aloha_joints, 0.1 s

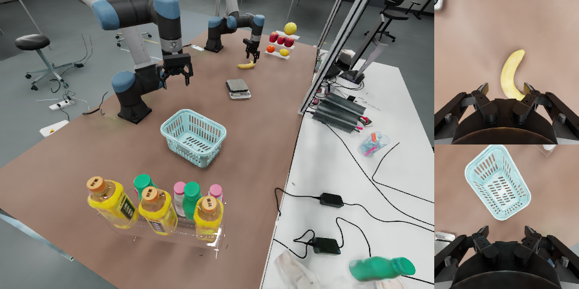R joints -204 -116 116 -90 -90 17, 330 -535 309, -1 0 -100, -66 -75 1, 85. L joints -219 -83 129 -137 -90 86, 414 370 71, 0 0 -100, -82 57 0, 85. Camera 755 -1085 759, -23 59 -78, 90 43 7
[-3.817, -1.447, 2.260, -2.386, -1.569, 1.496, 1.00, -3.563, -2.026, 2.033, -1.569, -1.578, 0.299, 1.00]

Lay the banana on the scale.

[-3.818, -1.445, 2.262, -2.386, -1.568, 1.497, 1.00, -3.563, -2.026, 2.033, -1.569, -1.578, 0.299, 1.00]
